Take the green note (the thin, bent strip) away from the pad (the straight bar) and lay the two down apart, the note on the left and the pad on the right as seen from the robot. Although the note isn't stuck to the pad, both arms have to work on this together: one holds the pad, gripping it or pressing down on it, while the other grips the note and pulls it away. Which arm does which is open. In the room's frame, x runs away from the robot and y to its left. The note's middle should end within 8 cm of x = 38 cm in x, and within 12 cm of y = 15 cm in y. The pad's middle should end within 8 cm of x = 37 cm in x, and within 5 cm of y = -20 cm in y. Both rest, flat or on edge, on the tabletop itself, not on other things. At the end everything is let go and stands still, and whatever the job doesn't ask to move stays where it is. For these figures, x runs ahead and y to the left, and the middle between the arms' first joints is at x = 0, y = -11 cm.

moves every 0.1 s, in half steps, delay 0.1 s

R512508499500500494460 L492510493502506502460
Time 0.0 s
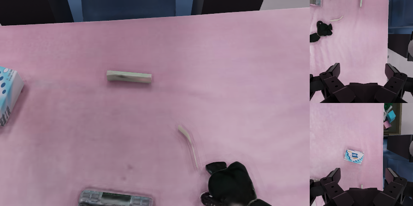C564 R425564325500600501498499600085e420478443 L547563328500600499497501600085e546479447

R524518500499502490460 L485520487502512504460
R548538499499502482460 L472540470503524510460
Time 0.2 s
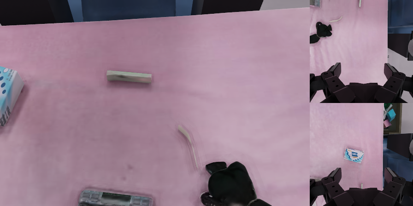C564 R426565325503600501498499600077e420478443 L546564328499600500500500600077e547478446

R562550498500504476460 L467550460505532512460
R580566497498506468469 L459566447507534515468
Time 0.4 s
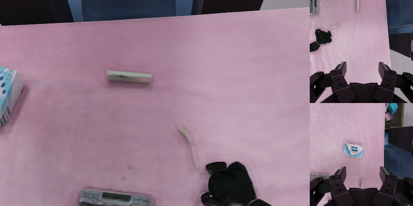C564 R432569325510600501499500600060e418478442 L543568325496600501510499599057e548476440

R586574496496506464478 L454574437507534515477
R590584498498504466486 L452580435507536515487
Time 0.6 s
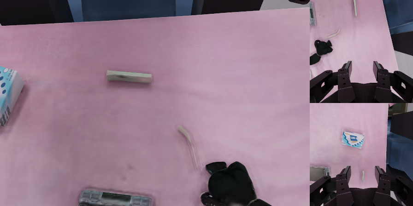C564 R443578325525597499502500600038e415476437 L537578318490599506527497596032e549472426

R588584496498504468495 L456580437505536514500
R587582494498504470500 L456578439505536514500
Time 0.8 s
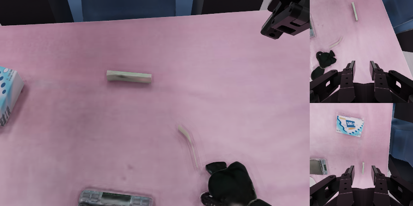C564 R452587325536593499504500600033e413474431 L533586312486599510540496592029e549471412

R584584496496506470500 L456580441507536515500
R584586496498506472500 L456584443507536515500
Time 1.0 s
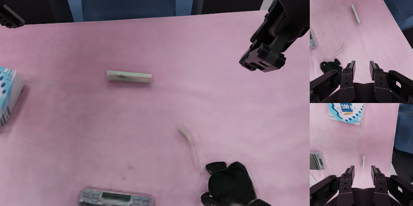C564 R461595325546589498506500600033e413472420 L528595307483597515552496585029e546472399

R583588494498504474500 L456584445507536517500
R577582491497502478500 L459582457505528512500
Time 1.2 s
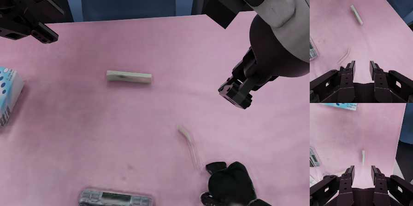C564 R469604326554584497507499600033e416471408 L524604301480596520564498577029e543475386

R573576487497504482500 L458578463503522510500
R561566490497504488500 L462568475502516506500
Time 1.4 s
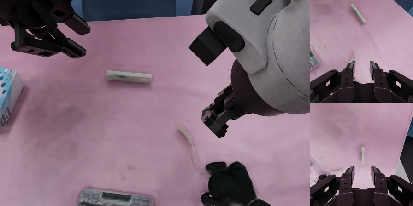C564 R477612325559580496508499600033e424472396 L519613298479595523570499571029e540478377

R553556492497502490500 L467562486502512506500
R540542495499502492500 L476548496502508504500
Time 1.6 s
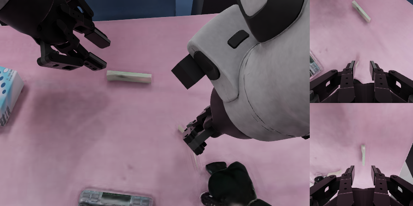C564 R482618325562578495509500600033e431473389 L516619297478594525574499568029e538481371

R532538494 L480540503
R522526495 L488524503500502502500
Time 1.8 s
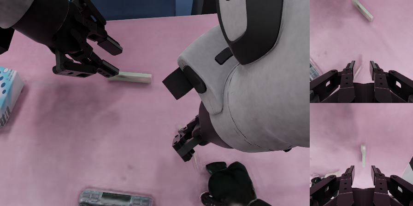C564 R485622325563577495509499600033e436475385 L514623297478594526574499567029e537483368

R516518495 L490516503
R506508498 L496508502
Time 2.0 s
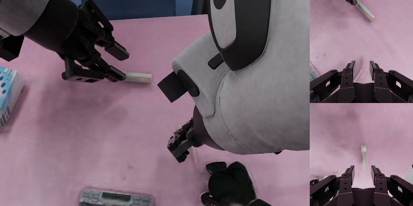C564 R487624324563577495509499600033e438476383 L513625297477594526575500566029e536484367

R500504498 L498504500
hold
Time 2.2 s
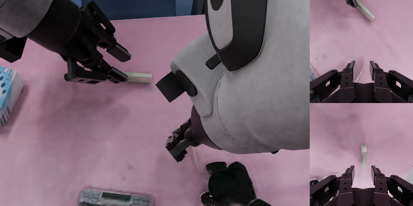C564 R487625324563577494510499600033e439477382 L513625298477594526575500566029e536484367

hold
R514514501 L495516508498502500500
R526528504500498498500 L493530518
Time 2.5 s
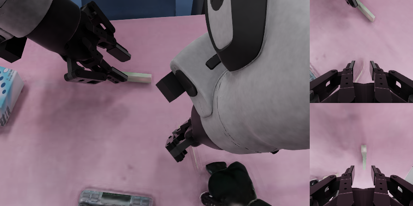C564 R487625324564577494510499600033e439477382 L513625298477594526575500566029e536484366

R522536503 L493536518
R508532499 L496528506
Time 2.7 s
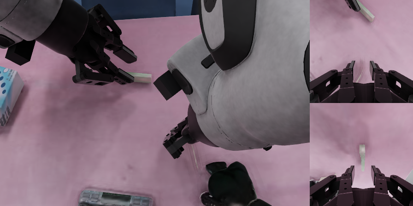C564 R491629325564577496508499600033e442479379 L512630300478594525575500566029e536485365

R500514496498500500467 L500514496
R500508498498500500467 L500510498
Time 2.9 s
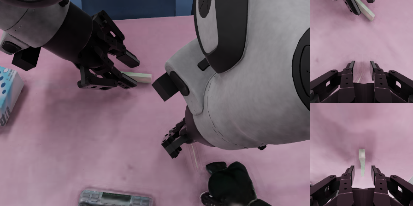C564 R491631325564577495508499600030e444480377 L512631300478594525575500566029e535486364

R500506498500500500470 L500506500500502500471
R500504500500500500479 L498502500500502500471
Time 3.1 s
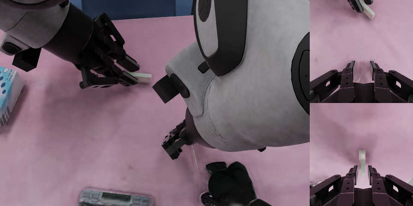C564 R491631325564577495509500600016e444480377 L512632300478594525576500565027e535486364

R502502500500500500488 L498500498500500500475
R500502500500500500493 L500500498500500500485
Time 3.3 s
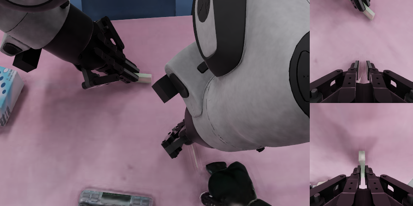C564 R491631325564577495509500600007e445480377 L512632300478594525576500565005e535486364

R500502500500500500493 L500496500502500500495
R500502500500500500493 L500492504
